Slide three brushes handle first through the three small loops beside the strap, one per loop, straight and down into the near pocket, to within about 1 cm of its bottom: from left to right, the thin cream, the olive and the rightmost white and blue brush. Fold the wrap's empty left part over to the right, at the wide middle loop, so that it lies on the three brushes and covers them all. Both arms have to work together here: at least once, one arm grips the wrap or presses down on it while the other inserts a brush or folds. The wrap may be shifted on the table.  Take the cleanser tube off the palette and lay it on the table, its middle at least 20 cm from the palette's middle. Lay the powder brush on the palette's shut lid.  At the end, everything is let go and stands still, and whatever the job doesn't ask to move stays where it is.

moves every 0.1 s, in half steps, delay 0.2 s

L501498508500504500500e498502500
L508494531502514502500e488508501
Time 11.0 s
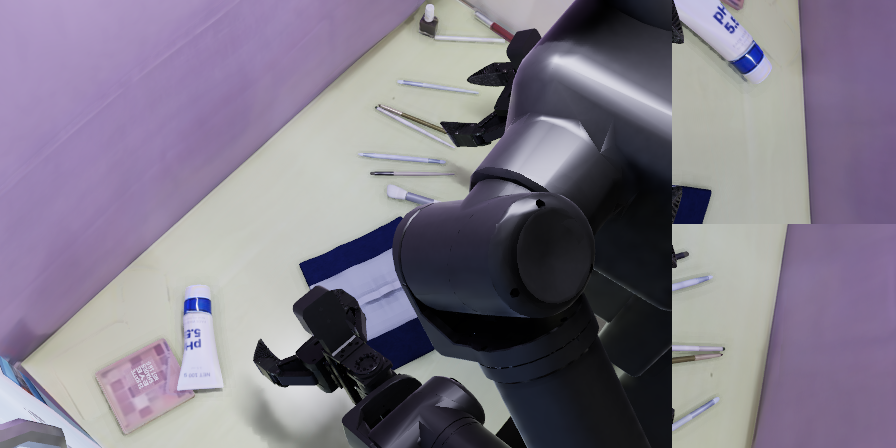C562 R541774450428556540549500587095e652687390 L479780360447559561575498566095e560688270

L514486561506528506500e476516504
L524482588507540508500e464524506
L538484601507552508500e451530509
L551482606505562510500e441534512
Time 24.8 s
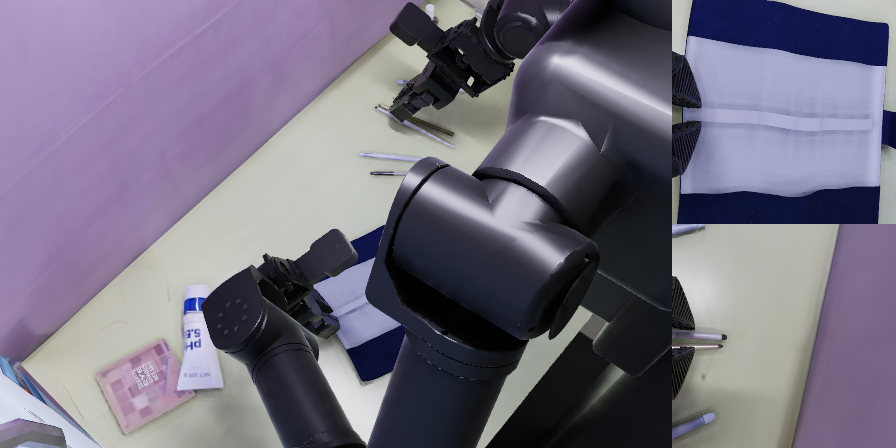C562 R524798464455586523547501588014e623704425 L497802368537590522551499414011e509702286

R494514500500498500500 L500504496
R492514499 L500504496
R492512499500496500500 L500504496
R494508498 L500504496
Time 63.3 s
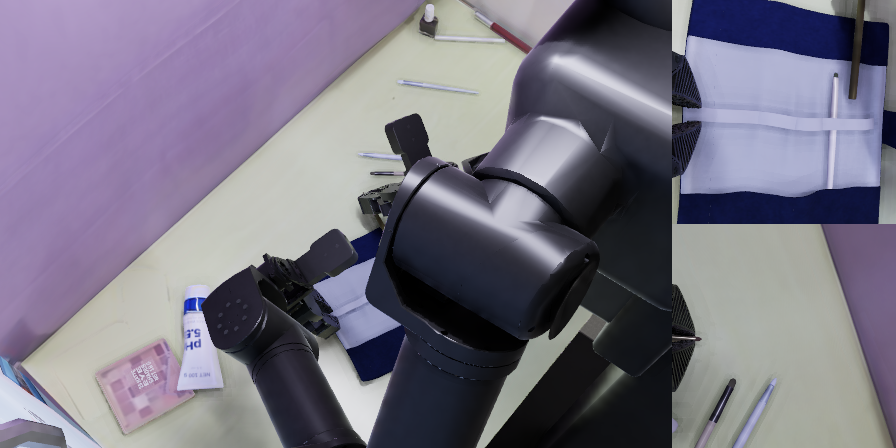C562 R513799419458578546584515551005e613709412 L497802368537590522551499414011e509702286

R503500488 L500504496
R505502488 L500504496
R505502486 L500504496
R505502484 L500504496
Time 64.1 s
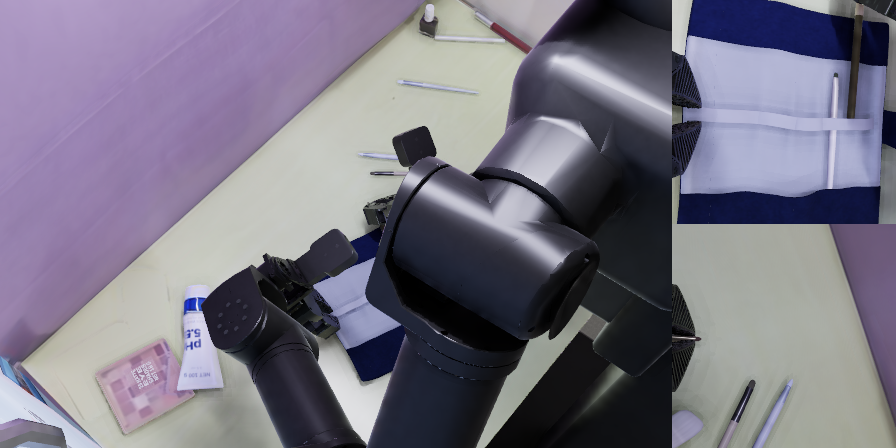C562 R516800414458578546585516551005e613709412 L497802368537590522551499414011e509702286

R503498486 L500504496
R503500486 L500504496
R505502484 L500504496
R507502482 L500504496
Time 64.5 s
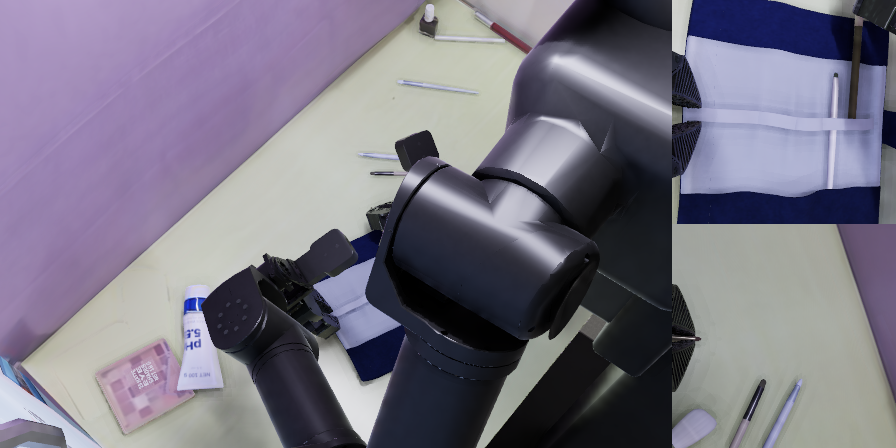C562 R516800413458578546584516551005e613709412 L497802368537590522551499414011e509702286

R505502482 L500504496
R503500486e495500508 L500504496
R501500490e495500510 L500504496
R496498498 L500504496
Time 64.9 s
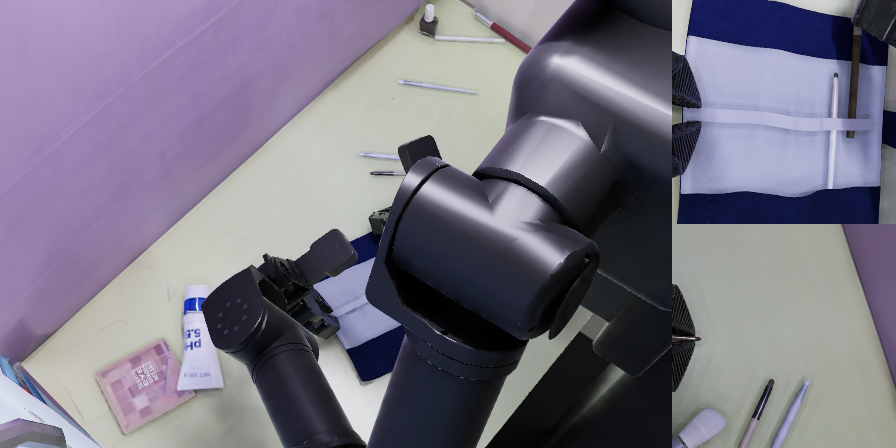C562 R517800411458578546585516551005e613709412 L497802368537590522551499414011e509702286

L500504496
L500504496
L500504496
L500504496
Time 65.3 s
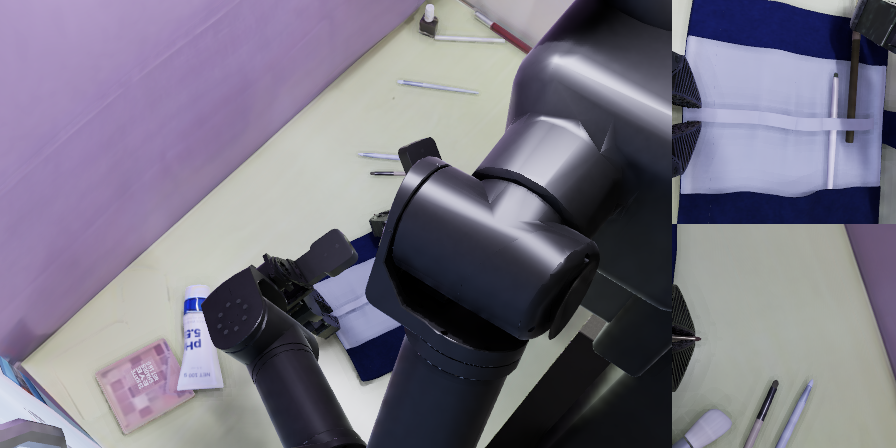C562 R517800411458578546584516551005e613709412 L497802368537590522551499414011e509702286

L500504496
R511500481 L500504496
R520500463498498502497 L500504496
R527504448 L500504496
R530504446496500500497 L500504496
R530504444496500500497 L500504496
R528504446 L500504496
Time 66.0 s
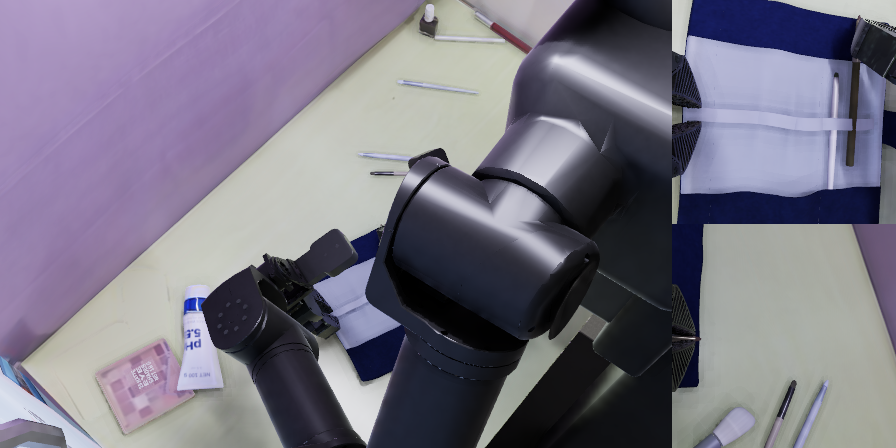C562 R521800403457578545584517551005e615709409 L497802368537590522551499414011e509702286

R528504446496500502497 L500504496
R528502446e507498482 L500504496
R523502457e503500492 L500504496
R512502471498498500497 L500504496
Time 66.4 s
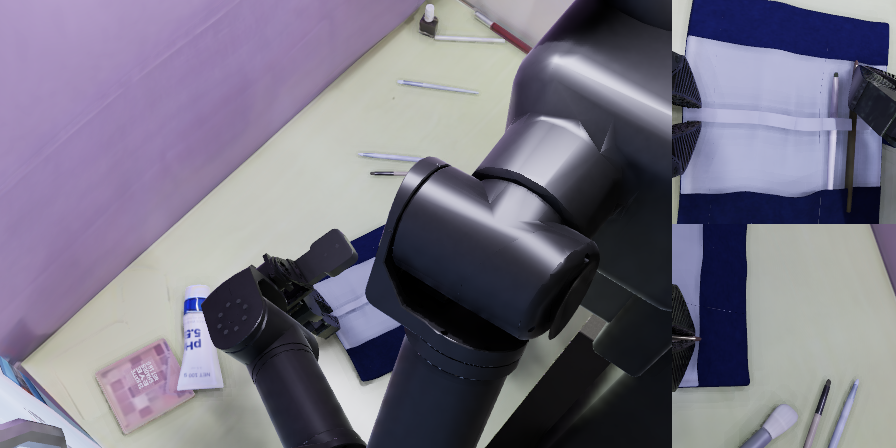C562 R526800394456578544584519551005e617708405 L497802368537590522551499414011e509702286

R503502490498500500514 L500504496
R500500496498500500507 L500504496
L500504496
L500504496
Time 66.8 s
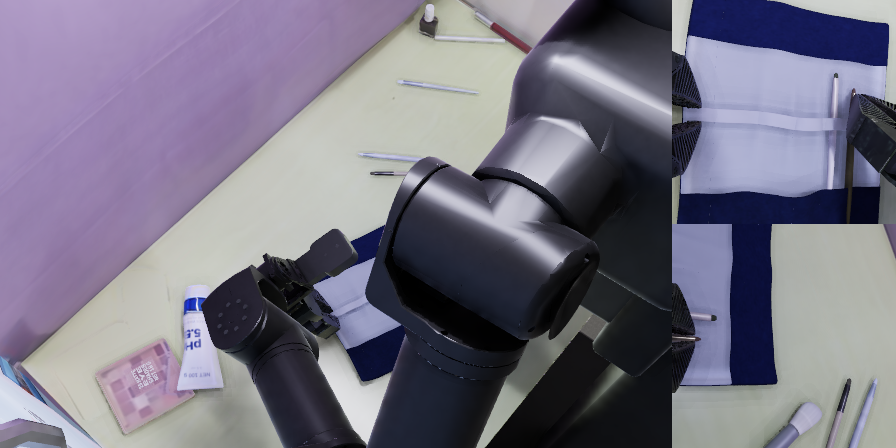C562 R528800390456579542584519551011e617708404 L497802368537590522551499414011e509702286

L500504496
L500504496
R500486502 L500504496
R498470504 L500504496
R491444517500500500505 L500504496
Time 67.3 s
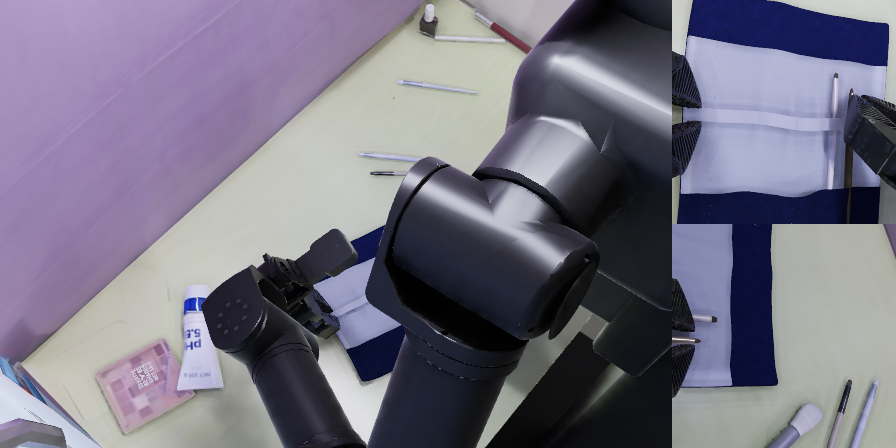C562 R528799390456579542584519551012e618708405 L497802368537590522551499414011e509702286

R484426529500500500505 L500504496
R484450523 L500504496
R491484509 L500504496
L500504496
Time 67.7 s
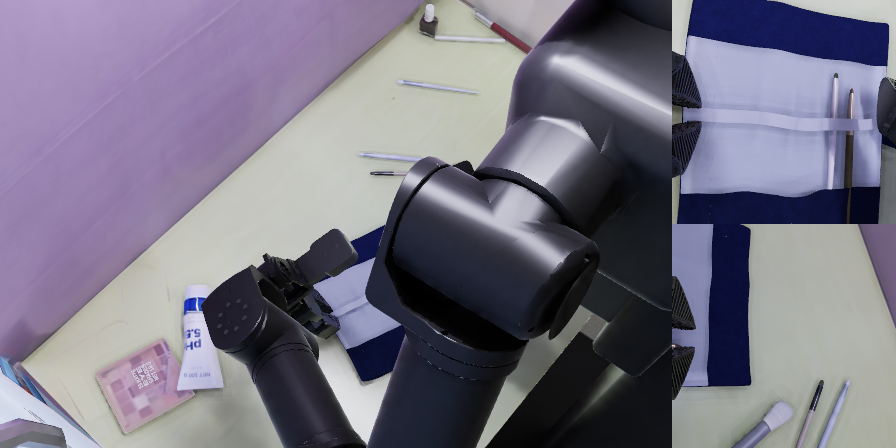C562 R526788394456579542584520551015e620707410 L497802368537590522551499414011e509702286

L500504496
L500504496
L500504496
L500504496
L500504496
R496498504502498502500e500500500 L500504496
R483494509504496504500e500500502 L500504496
R467490520505492510500e500500502 L500504496
R448482529507490514500e500500504 L500504496
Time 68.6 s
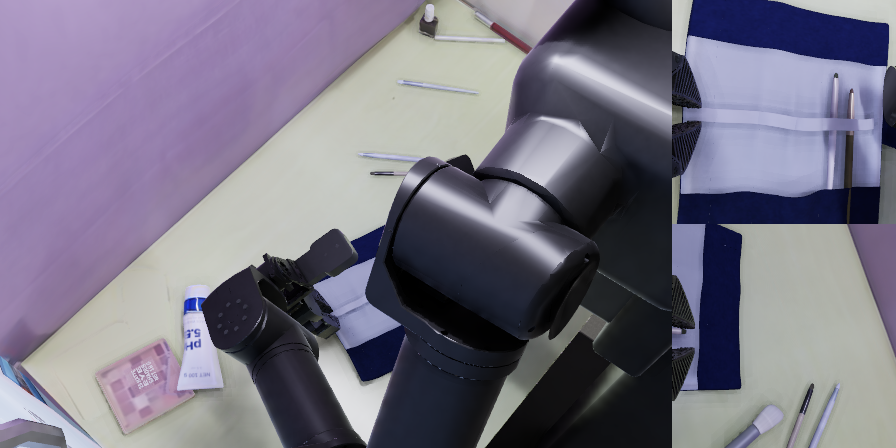C562 R524788394455578542583520552016e620707411 L497802368537590522551499414011e509702286

R439478538511486515500e498500506 L500504496
R429474542513482519500e498500506 L500504496
R423468549515480521500e498500506 L500504496
R424468555519478517500e497500508 L500504496
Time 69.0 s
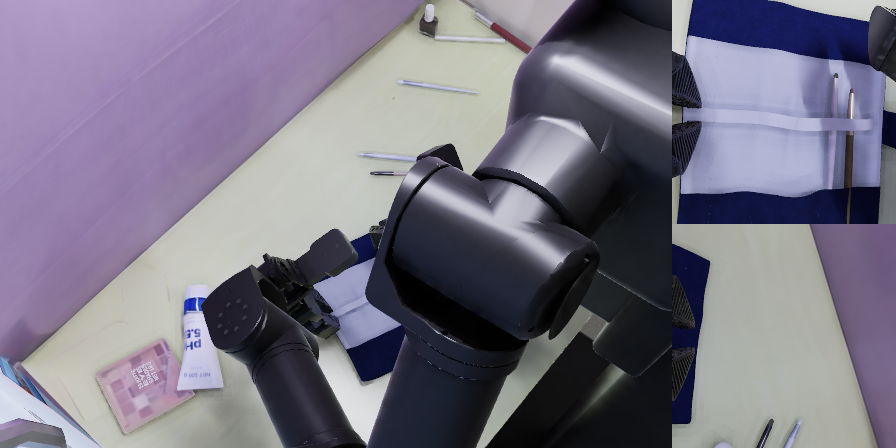C562 R511783401440569541573525563016e619707412 L497802368537590522551499414011e509702286

R426470559519474515500e499500510 L500504496
R430472560521472515500e499498510 L500504496
R439476568523472512500e499498510 L500504496
R452488567522470505500e501498512 L500504496
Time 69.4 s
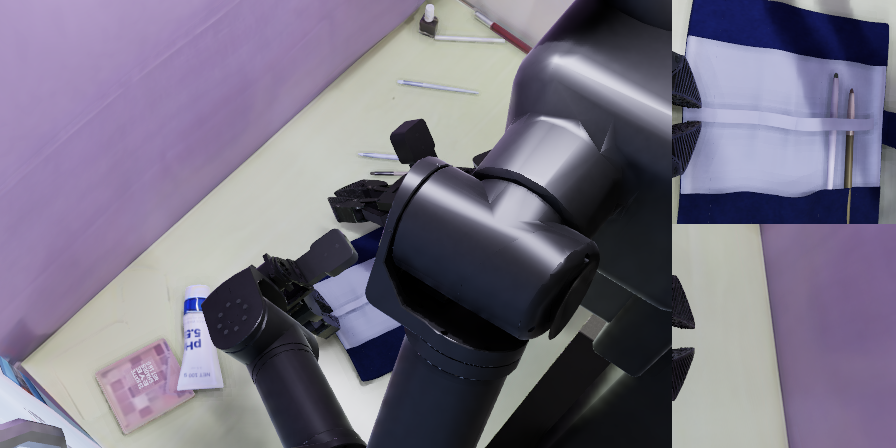C562 R494776411424554536555524580016e619707414 L497802368537590522551499414011e509702286

R463496574522470501500e501498512 L500504496
R479506579520472495500e503498512 L500504496
R494518586519474489500e503498512 L500504496
R510524591517476485500e503496514 L500504496
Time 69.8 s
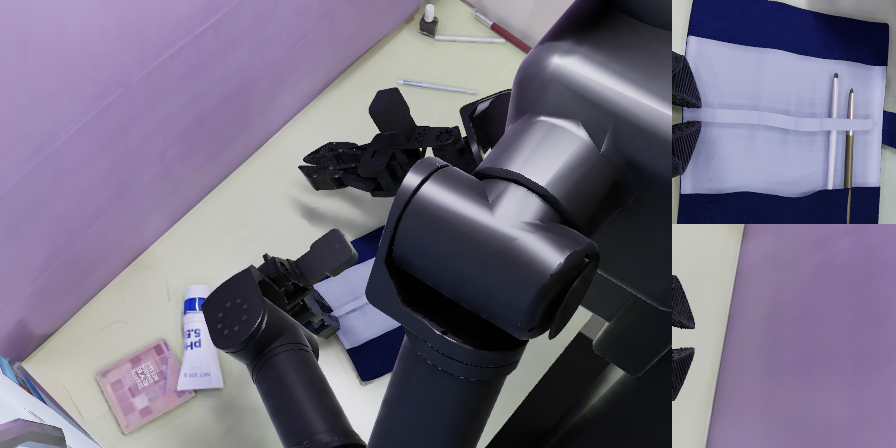C562 R486776424416549525534511594016e619707417 L497802368537590522551499414011e509702286

R528530596513478481500e505496514 L500504496
R542534601512482477500e505496512 L500504496
R557538606508486474500e505496512 L500504496
R570536603504490474500e505496510 L500504496
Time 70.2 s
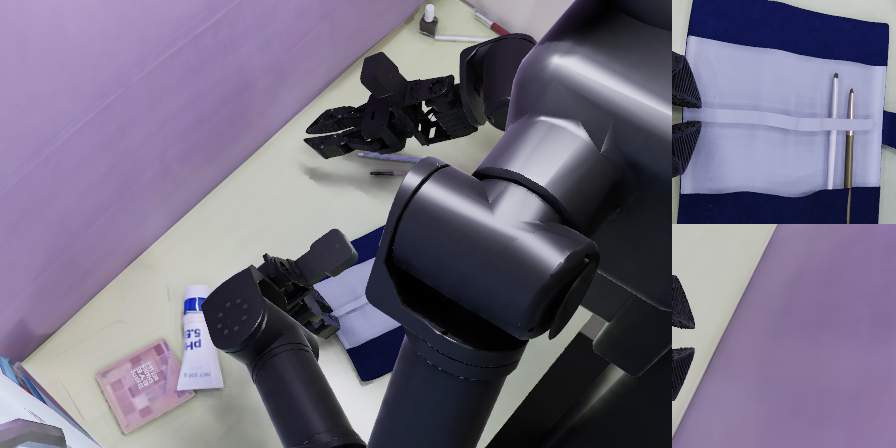C562 R490782442420559515517497599016e619707419 L497802368537590522551499414011e509702286

R582532603502496474500e507496510 L500504496
R590528596498500474500e507496510 L500504496
R593522588496502476500e507496510 L500504496
R589516580495504478500e505496508 L500504496
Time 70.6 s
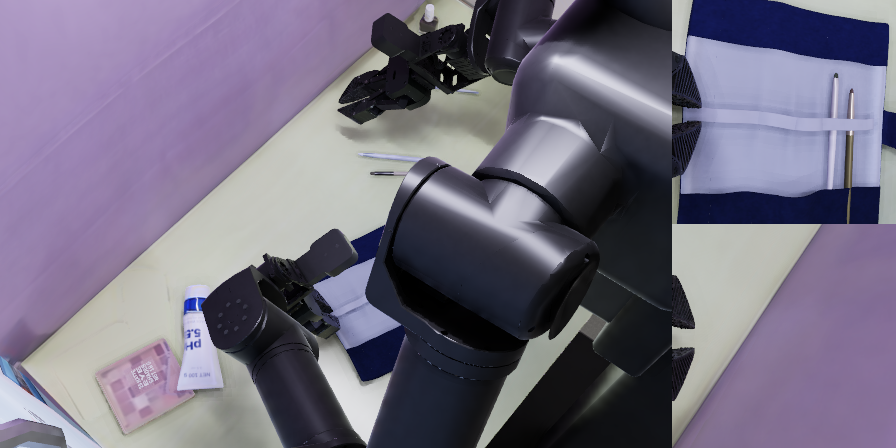C562 R506790462433573511510494599016e620706422 L497802368537590522551499414011e509702286

R588512570493506480500e505496508 L500504496
R578506557493506482500e506496506 L500504496
R569502549493506486500e504498506 L500504496
R554498536495506490500e504498504 L500504496
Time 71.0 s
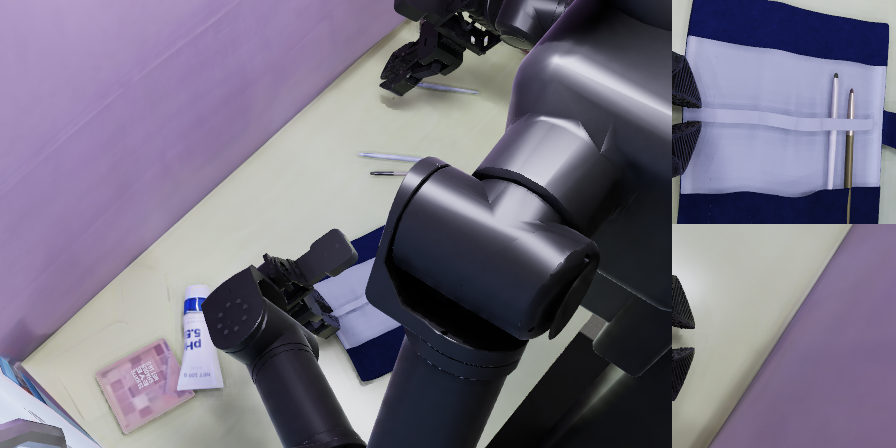C562 R524793476445583509512498599016e621705423 L497802368537590522551499414011e509702286

R542498527497506492500e504498502 L500504496
R525500514496504496500e502498502 L500504496
R512500507e502500500 L500504496
R504502500 L500504496
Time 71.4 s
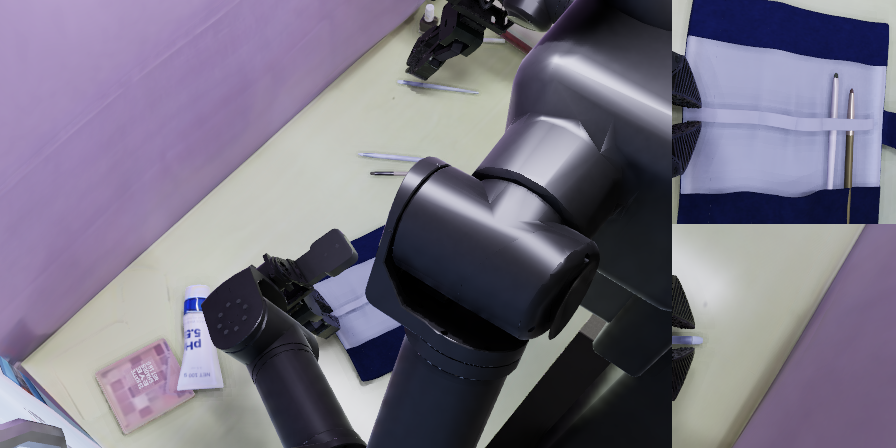C562 R532792481450586508516500599016e621705424 L497802368537590522551499414011e509702286

L500504496
L500504496
L500504496
L500504496
L500504496
L500504496
L500504496
R494516500 L500504496
R486534501 L500504496
R482538501 L500504496
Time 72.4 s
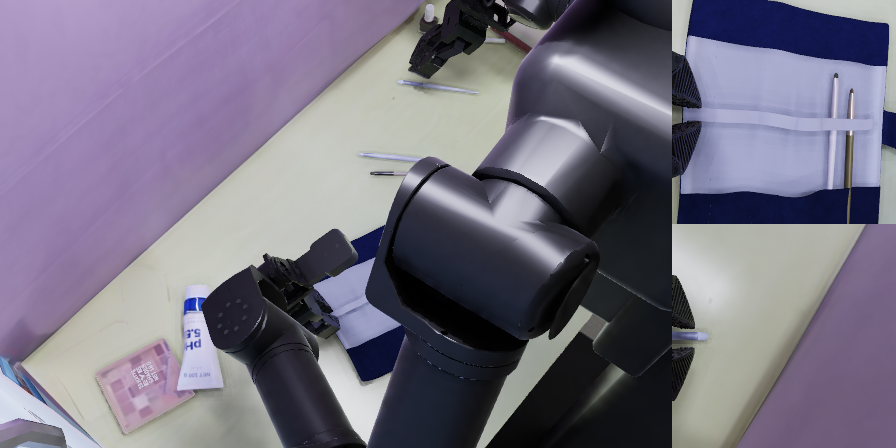C562 R532794481450587507516501599016e620705424 L497802368537590522551499414011e509702286

R482536501 L500504496
R488526501 L500504496
R494516502 L500504496
R496506502502500500485 L500504496
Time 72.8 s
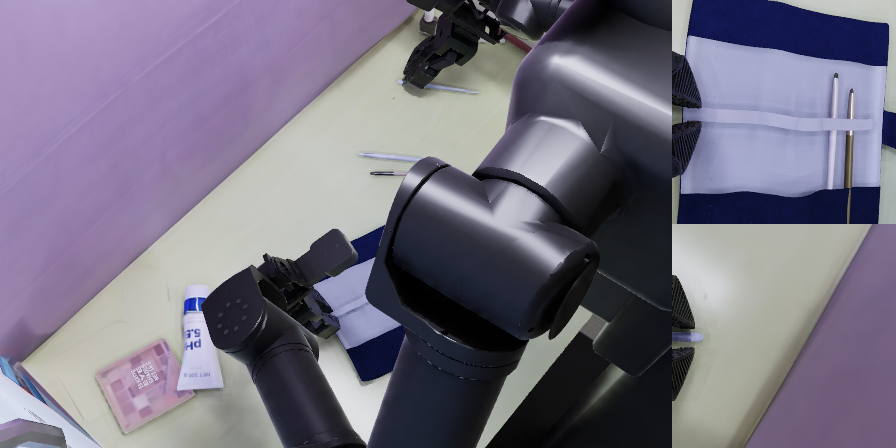C562 R530801481451587507516501599016e617706425 L497802368537590522551499414011e509702286

R496500502502500500485e503496510 L500504496
R496498500500500500491e505496510 L500504496
R502498502500498500494 L500504496
R500498504500500500494 L500504496
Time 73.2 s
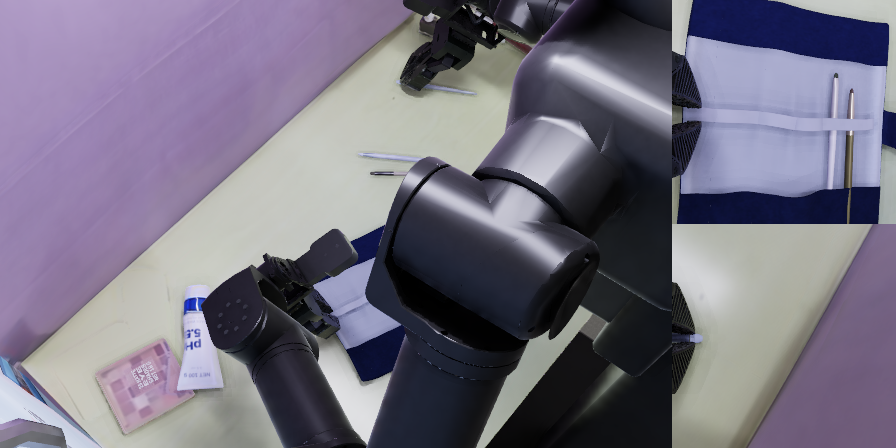C562 R529802481450587507516501599007e616706425 L497802368537590522551499414011e509702286

R500500502500500500494 L500504496
R500472502 L500504496
R498444502 L500504496
R498432502 L500504496
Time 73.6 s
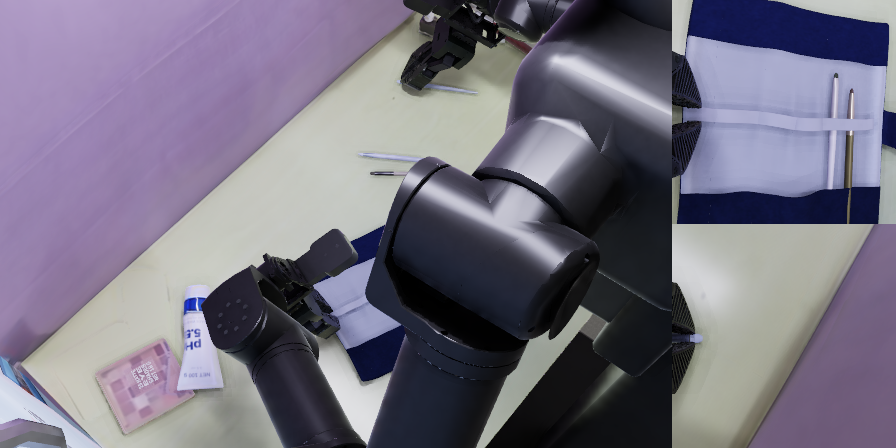C562 R529800481451587507516501599007e617705426 L497802368537590522551499414011e509702286

R502434500 L500504496
R502460500 L500504496
R502486502 L500504496
R506502498 L500504496
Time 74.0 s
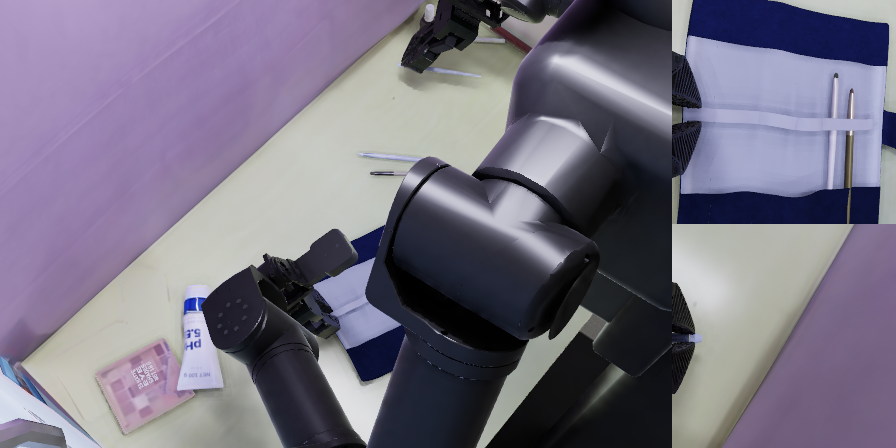C562 R529788482450586508516501599007e620705426 L497802368537590522551499414011e509702286

R504502498 L500504496
L500504496
L500504496
L500504496
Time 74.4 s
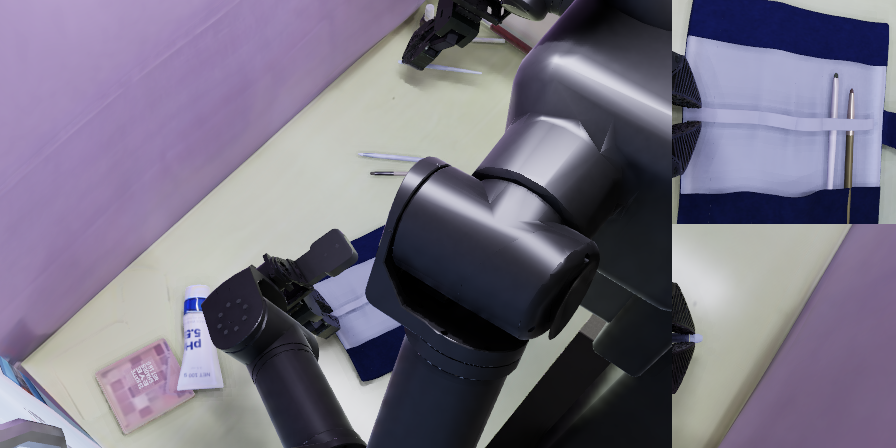C562 R529788482450586507516501599007e621704426 L497802368537590522551499414011e509702286

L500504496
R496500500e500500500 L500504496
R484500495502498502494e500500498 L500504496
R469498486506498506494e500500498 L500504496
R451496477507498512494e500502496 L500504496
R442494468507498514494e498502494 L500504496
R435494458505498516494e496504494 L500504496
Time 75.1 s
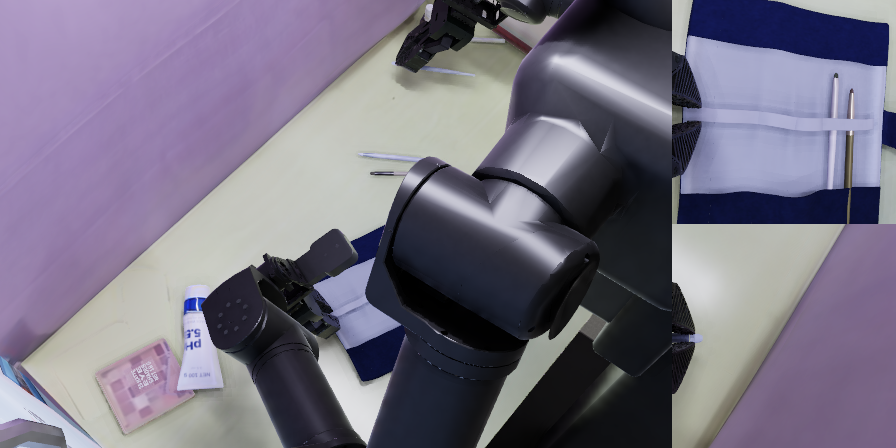C562 R523788480446583510515498599007e621704426 L497802368537590522551499414011e509702286

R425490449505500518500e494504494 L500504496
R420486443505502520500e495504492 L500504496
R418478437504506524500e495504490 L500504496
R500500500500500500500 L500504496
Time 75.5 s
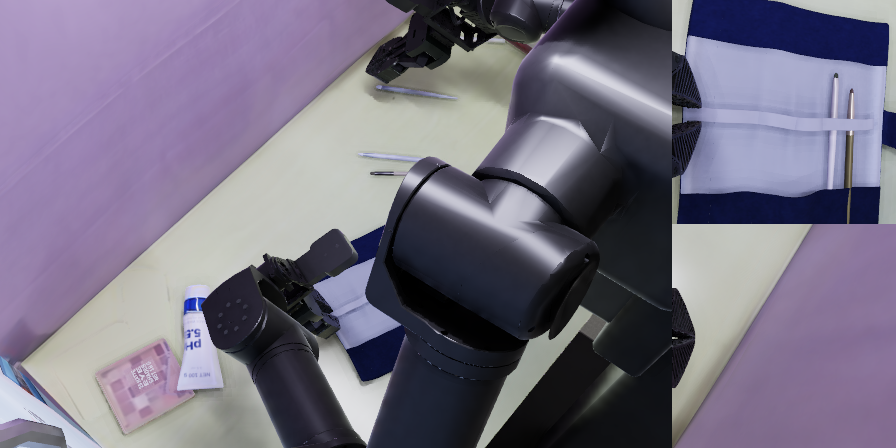C562 R509785471435575514517496598000e621705426 L497802368537590522551499414011e509702286

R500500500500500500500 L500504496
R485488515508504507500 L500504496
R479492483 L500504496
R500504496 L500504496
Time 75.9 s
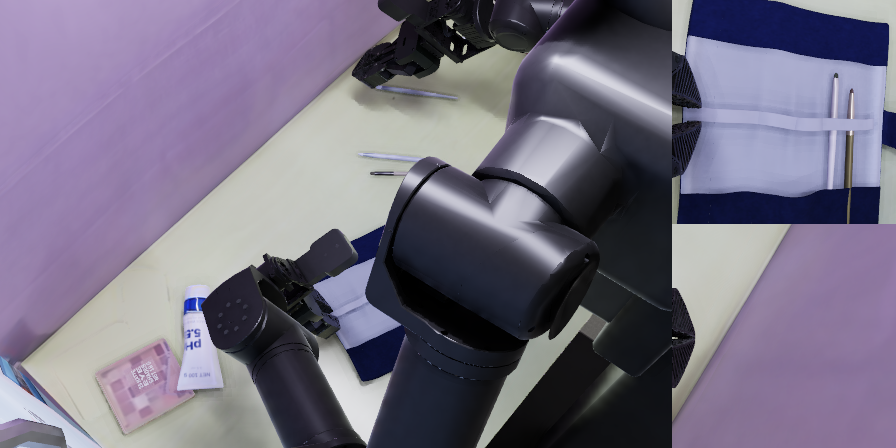C562 R504783469431571517519495598000e621704426 L497802368537590522551499414011e509702286

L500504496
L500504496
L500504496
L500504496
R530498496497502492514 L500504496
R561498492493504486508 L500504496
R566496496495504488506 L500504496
